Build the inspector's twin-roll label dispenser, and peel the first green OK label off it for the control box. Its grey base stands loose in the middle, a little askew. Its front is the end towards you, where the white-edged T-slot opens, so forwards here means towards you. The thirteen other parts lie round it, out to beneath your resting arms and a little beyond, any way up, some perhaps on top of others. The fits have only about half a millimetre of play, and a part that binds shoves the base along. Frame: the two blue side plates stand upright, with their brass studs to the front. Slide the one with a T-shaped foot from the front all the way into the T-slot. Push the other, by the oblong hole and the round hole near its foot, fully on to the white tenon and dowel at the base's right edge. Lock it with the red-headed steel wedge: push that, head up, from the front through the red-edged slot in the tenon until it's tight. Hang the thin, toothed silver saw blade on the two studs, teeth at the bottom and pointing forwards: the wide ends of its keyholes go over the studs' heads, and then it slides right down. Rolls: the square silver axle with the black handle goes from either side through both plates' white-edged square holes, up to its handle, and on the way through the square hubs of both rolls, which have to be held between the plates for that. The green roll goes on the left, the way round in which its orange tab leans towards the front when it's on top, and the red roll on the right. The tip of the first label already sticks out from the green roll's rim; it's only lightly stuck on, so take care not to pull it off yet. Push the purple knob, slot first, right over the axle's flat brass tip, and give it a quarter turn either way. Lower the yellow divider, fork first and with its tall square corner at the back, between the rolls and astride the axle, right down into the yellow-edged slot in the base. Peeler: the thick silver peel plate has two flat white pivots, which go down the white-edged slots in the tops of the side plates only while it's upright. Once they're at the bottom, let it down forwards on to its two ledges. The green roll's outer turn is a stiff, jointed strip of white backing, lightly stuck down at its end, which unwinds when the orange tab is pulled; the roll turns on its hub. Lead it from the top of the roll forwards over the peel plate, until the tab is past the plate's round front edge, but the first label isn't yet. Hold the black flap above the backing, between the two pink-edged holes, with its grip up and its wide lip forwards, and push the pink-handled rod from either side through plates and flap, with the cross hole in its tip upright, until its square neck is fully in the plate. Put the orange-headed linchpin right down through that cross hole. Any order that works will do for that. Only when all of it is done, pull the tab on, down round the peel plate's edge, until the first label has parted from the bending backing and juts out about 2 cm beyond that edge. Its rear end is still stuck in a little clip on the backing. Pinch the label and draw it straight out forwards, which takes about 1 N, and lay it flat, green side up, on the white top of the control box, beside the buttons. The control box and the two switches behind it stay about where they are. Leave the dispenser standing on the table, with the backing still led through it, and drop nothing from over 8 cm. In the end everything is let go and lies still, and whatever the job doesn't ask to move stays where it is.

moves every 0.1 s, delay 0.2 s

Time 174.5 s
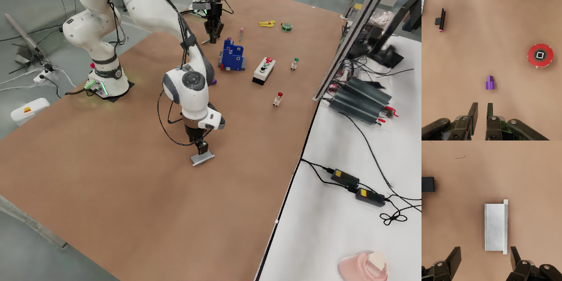C553 R502699386505600502555499417069e432568459 L514664529503590458441536573016e494569669

R496503489499502504500 L498488501496507498500
R496502491499503504500 L498489502497506499500
R495501494500503503500 L497489503497505499500
R495500496500503503500 L496489502497505499500
R495500497500503503500 L496489503498505499500
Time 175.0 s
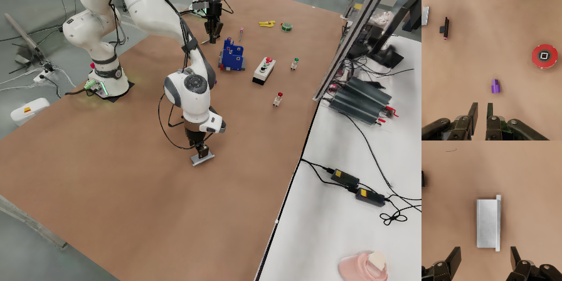C553 R502700383504600500556498417069e433570458 L514663527503588453447541574016e494569669

R495500498500503503500 L497491505499504500500
R495500498500502503500 L498491506500503500500
R495500499501502502500 L498492506
R497500499 L498492506
R498500499 L498492506
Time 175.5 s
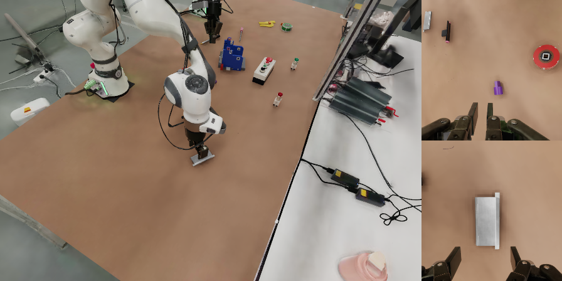C553 R501700383502600500554499416069e433570458 L513662526503588452448542574016e495569669

L499492506
L500494505
L500497504
L500500502
L500503500
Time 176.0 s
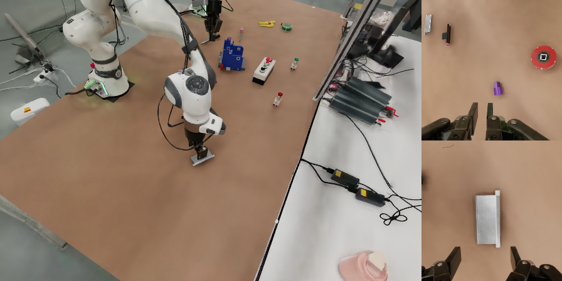C553 R501700382501600500553500415069e433570458 L513660528501588452450542575016e496567671

L500503499
L500502498
L501502498
L501501498
L501501498
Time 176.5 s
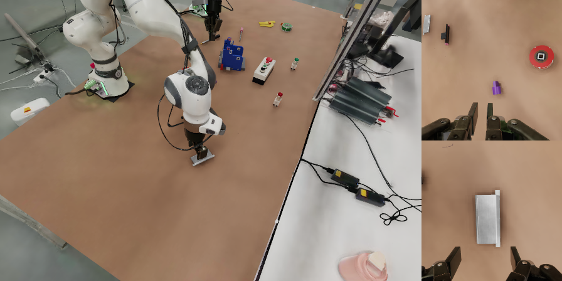C553 R500700382501600500553500415069e434570458 L512660528501588452450542576016e496566671

L501501498
L501501498
L501501498
R501508501499499500500 L501501498
R501516501 L501501498
R501523500 L501501498
R502527498497500499500 L501501498
R502527497497500499500 L501501498
R502525497497500498500 L501501498
R502517498 L501501498
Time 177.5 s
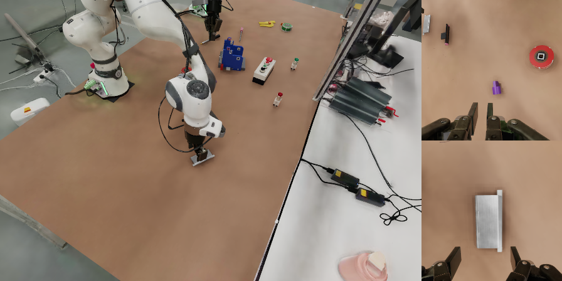C553 R501706383500600499554500416069e436573457 L512660528501588452450542576016e496567671

R502513499 L501500497
R502510499 L501499497
R502509499 L500499498
R502509499
R502511499
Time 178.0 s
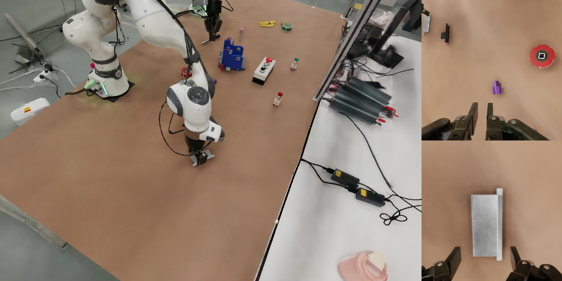C553 R500712382500600498554499416069e438576455 L513660528502588452450542576016e496567671

R502509499
R502509499
R503508499
R503506499
R503504499
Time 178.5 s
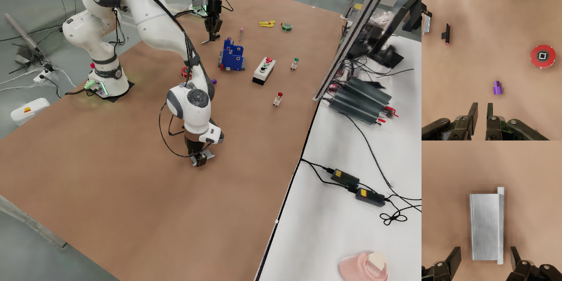C553 R500714382500600498554499416069e439577454 L513660527502588452450542576016e496567671

R504503499
R504502499
R503502500
R502501500
R500501501
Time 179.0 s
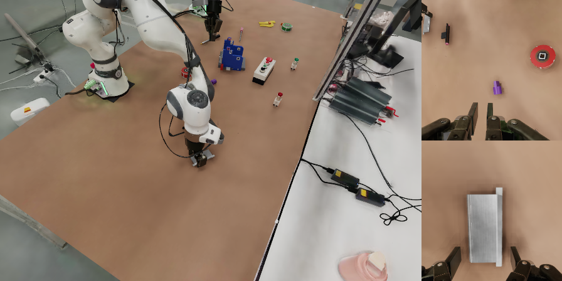C553 R501715382501600497554497416069e439577454 L513660528502588452450542576016e496567671

hold
hold
hold
hold
R498500501
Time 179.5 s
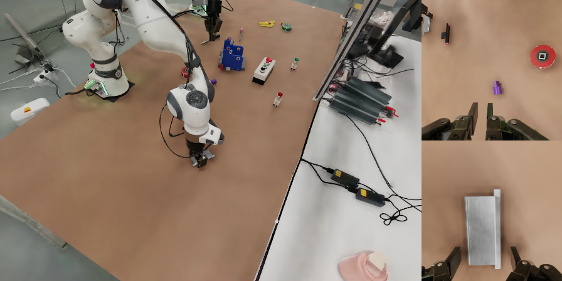C553 R501716382502600498554497416069e439577454 L513660528502588452450542576016e496567671

R498500501501500499500
hold
hold
hold
hold
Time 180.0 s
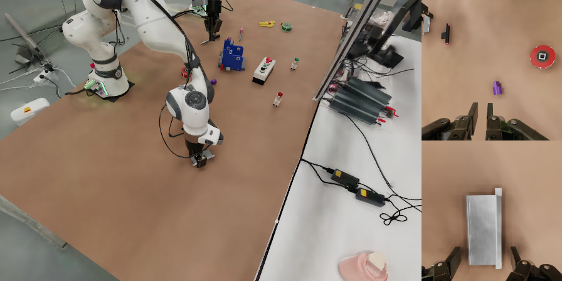C553 R501716382502600498554497416069e439577454 L513660528502588452450542576016e496567671

R501499501
hold
hold
hold
hold
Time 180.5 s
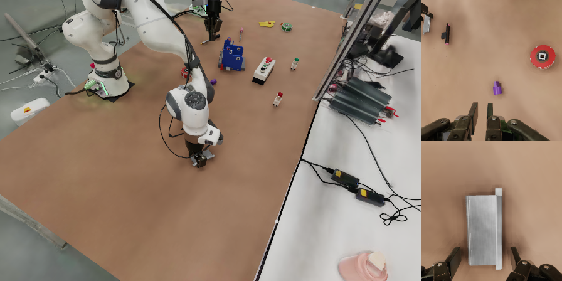C553 R501716382503600498554497416069e439577454 L513660528502588452450542576016e496567671

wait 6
R500498500501500500460
R500499501501500500460
R499499501501500500460
R499500501501500500460
R499501501501500500460
R499501501501500500460
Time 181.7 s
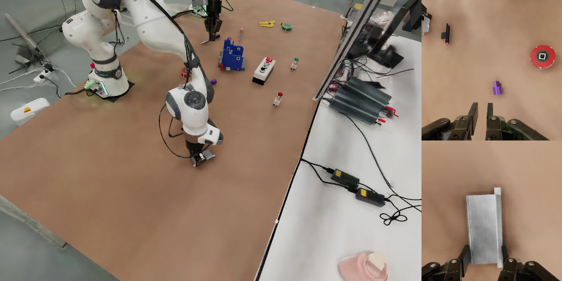C553 R501715382503600499554497416045e438577453 L513660528502588452450542576016e496567671

R499501501500500501460
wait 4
R499493501
R499486501
R500474500
R500462498
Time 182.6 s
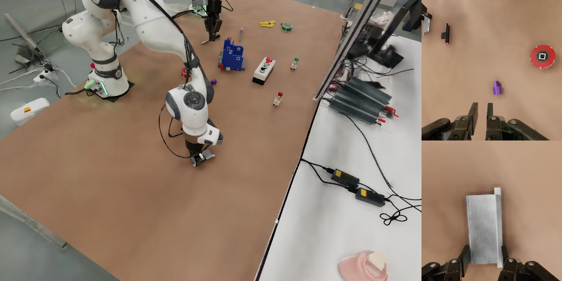C553 R501715383503600500554498416045e438576454 L513660528502588452450542576016e496567671

R500456497
R498455496
R497467496
R495481496497501501490
R495492496497501502490
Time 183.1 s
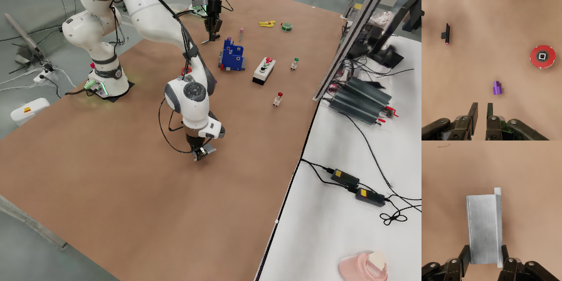C553 R502703383505600502554499416045e434572456 L513660528502588452450542576016e496567671

R494498496497501502490
R495499496497501502490
R496498495497501502490
R498497495497501502490
R499497496
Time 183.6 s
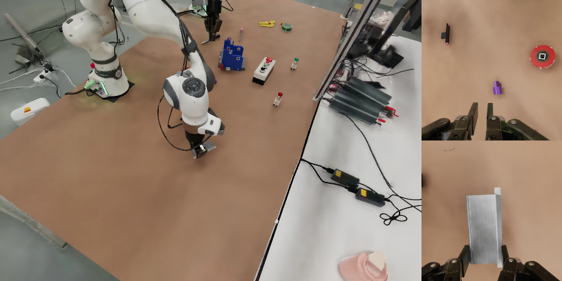C553 R501701383504600501554499416045e433570457 L513660528502588452450542576016e496567671

R501497498
R501498499
R501498499
hold
hold
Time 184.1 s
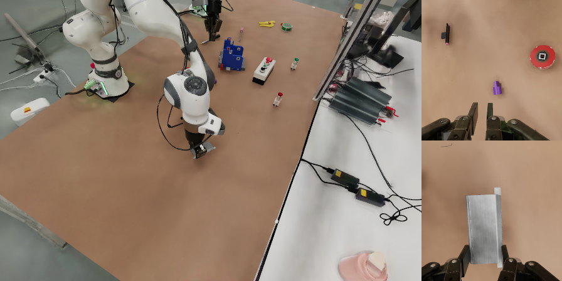C553 R501701382503600499553498416045e433570458 L513660528502588452450542576016e496567671

hold
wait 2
R500499512503499501490 L500502500500500501523
R501497525505499503490 L501503500500500501523
R501494539508499505490 L501503500500500501522
R502491549510499506490 L500503499500500501509
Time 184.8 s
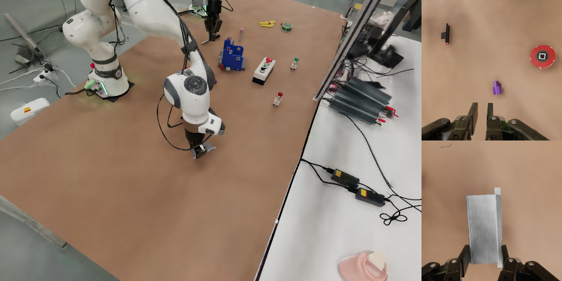C553 R501701383502600500554499416045e433570458 L513661528502588452450542576030e496567671

R503489553511499507490 L500502499
R502489554511498507490 L500501498
R501489553512498507490 L500501498
R501490552512498507490 L500501498
R500492539509499505490 L500501498
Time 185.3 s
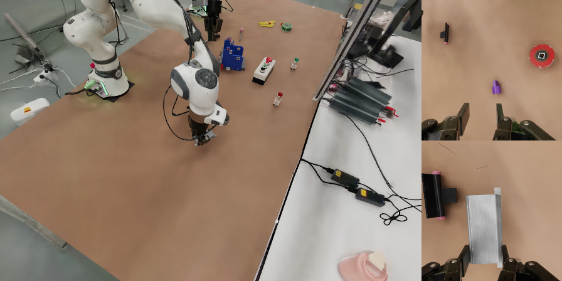C553 R502698401493599512554514417045e433567462 L513661528502588453450542576039e496567671

R502492539509499504490 L500501498
R502491542510499505490
R503490549512499506490
R505491540510500504490
R507491541510500503490
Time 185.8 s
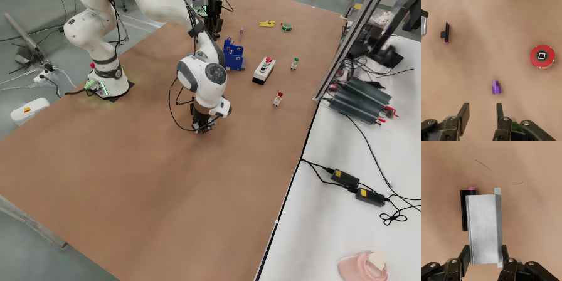C553 R501695416485596522554527420045e432566465 L513661528501588453449541575039e496567671

R508490544511500504490
R509489551513500504490
R510490542512500503490
R512489543512501503490
R512489546513501503490
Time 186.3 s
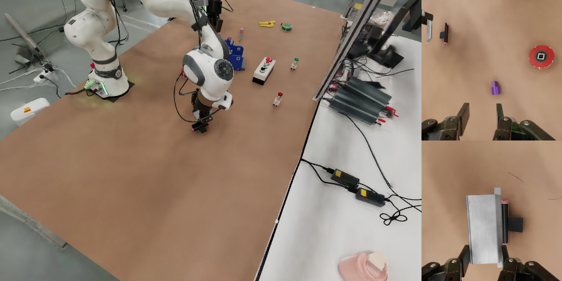C553 R500693431477593530553538424045e433565467 L513661528501588453449541576039e496567671

R512488551514501504490
R513490542512501502490
R513489543512501502490
R513489546513501503490
R513488551514501504490
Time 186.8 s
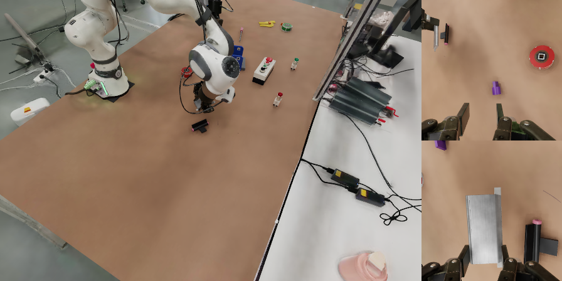C553 R500690445471587539551548429045e434565469 L513661528501588452449541576039e496567670

R513490542512501503490
R514490543512501503490
R515490546514501504490
R515489551515501504490
R516492541513501503490
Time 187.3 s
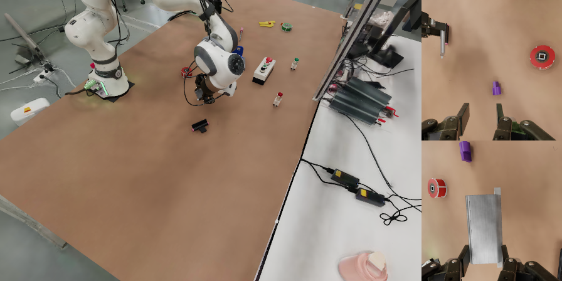C553 R500686462465580548547560435045e435565471 L513661527501588452449541576039e496567670

R516494542513501503490
R516494545514501504490
R516493551516501505490
R517494541513501504490
R518494543514501504490
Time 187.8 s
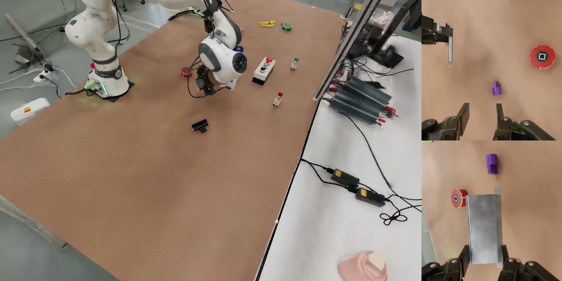C553 R500684475460573556544568442045e436566472 L513661527501588452449542576039e496567670

R518492546515501504490
R517491549516501505490
R517491552516501505490
R518490553516501505490
R517491544514501504490
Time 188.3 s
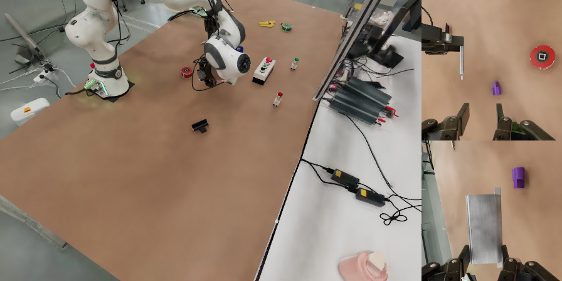C553 R501682490455563563539577450045e439568473 L513661527501588452449542576039e496567670

R517491541514501504490e516517492
R517491537513501503490e515517491
R517490534513502503490
R517490530513503502490
R517490525513503502490 L501500501
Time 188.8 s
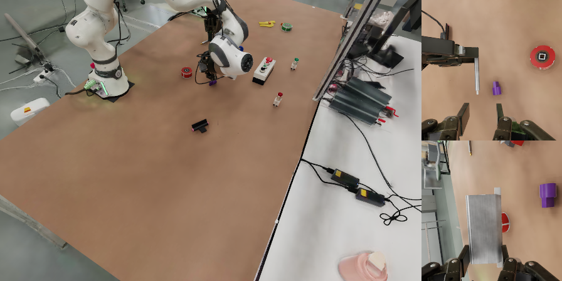C553 R501680504450555567535583457045e442571474 L513661527501588452449542576039e496567670

R516490521512503502490
R516490518511503502490
R517491516510503501490
R517491516510503501490
R516491517511503501490
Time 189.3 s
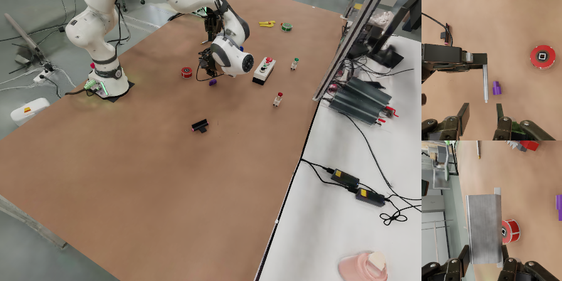C553 R501679510449551569533586461045e443572474 L513661527501588452449542576039e496567670

R516491518511503501490
R516491516510503501490
R516492513509503500490
R516492510509503500490
R516492509509503500490
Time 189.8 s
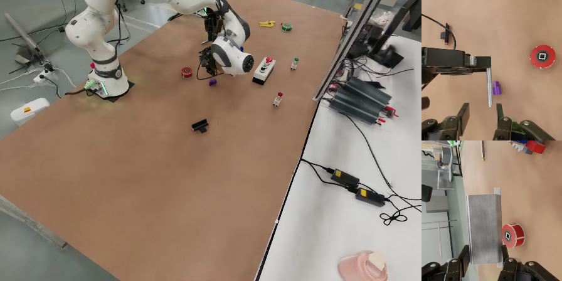C553 R501679513448549570532587463045e444573474 L513661527501588452449542576039e496567670

R516492509509503500490
R516492509508503500490
R514494506507502500490
R510497503505501499490
R505498501503501499490
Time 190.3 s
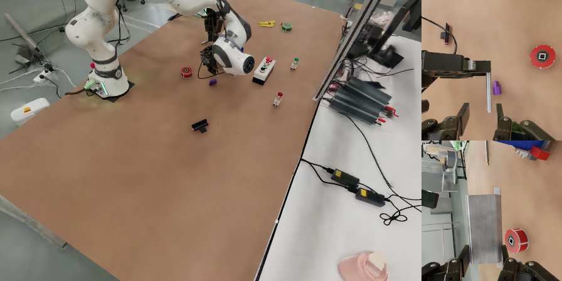C553 R504677515450545574531589467045e445574474 L513661527501588452449542576039e496567670

hold
hold
R498499501
R498499501
R498499500
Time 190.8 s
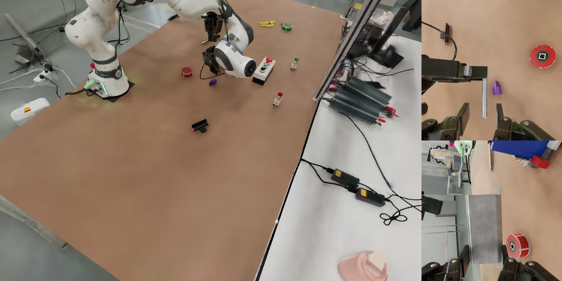C553 R506677515450543576530590469045e447576472 L513661527501588452449541576039e496567670

R498499499
R498499499
R498499499
R498499499
R498499499
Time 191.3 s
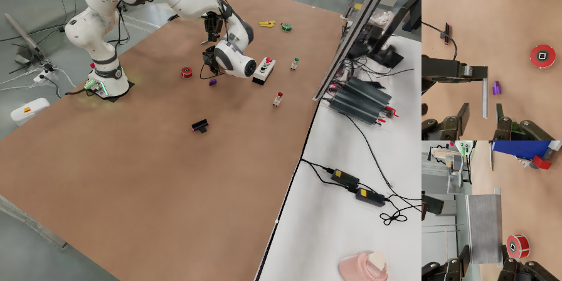C553 R506677515450543576531590470045e447576472 L513661527501588452449542576039e496567670

R498500499
R497500499
R497501499
R497502499
R498502499
